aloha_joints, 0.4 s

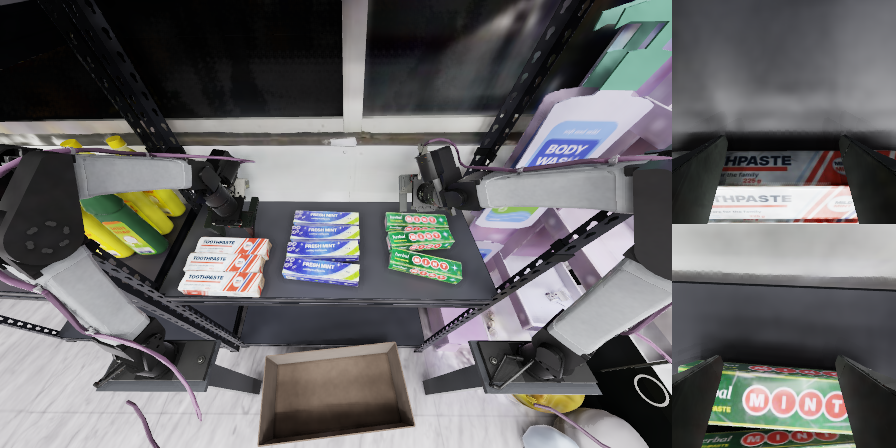R joints 31 101 61 -5 23 19, 406 -221 73, 76 1 -65, 3 -100 2, 86. L joints -14 103 67 -39 -3 -12, 332 319 30, 26 -1 -96, -3 -100 0, 86. Camera -80 11 568, 63 2 -77, 1 -100 -2
[-0.248, 1.799, 1.170, -0.682, -0.055, -0.204, 0.99, 0.540, 1.763, 1.067, -0.086, 0.395, 0.335, 0.99]

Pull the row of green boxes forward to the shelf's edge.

[-0.247, 1.796, 1.174, -0.674, -0.066, -0.204, 1.00, 0.539, 1.767, 1.070, -0.049, 0.403, 0.327, 1.00]
